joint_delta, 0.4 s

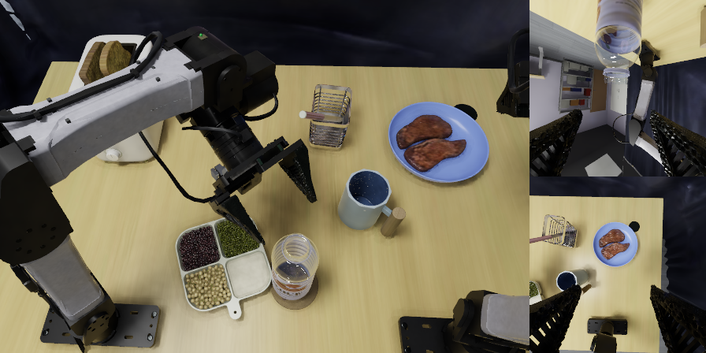R joints -13 78 98 -85 -6 -13, 275 -354 302, 42 2 -91, 1 -100 -2, 94. L joints -43 102 92 -89 62 -82, 118 -4 252, -67 -59 -46, 68 -74 -3, 93. Camera -88 2 713, 50 4 -87, 5 -100 -2

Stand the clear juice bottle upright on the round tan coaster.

done
